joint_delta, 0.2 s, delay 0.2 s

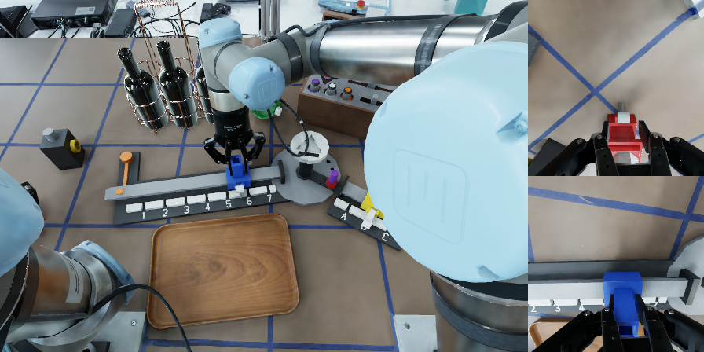R joints 122 -58 87 -107 -85 22, 431 75 65, -26 -4 -96, 17 -99 0, 31. L joints -36 -72 -155 -28 88 185, 290 532 72, 17 20 -97, -76 65 0, 45. Camera 4 6 702, 54 1 -84, 1 -100 -1

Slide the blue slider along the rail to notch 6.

R486489519493496486499 L500500500500500500499
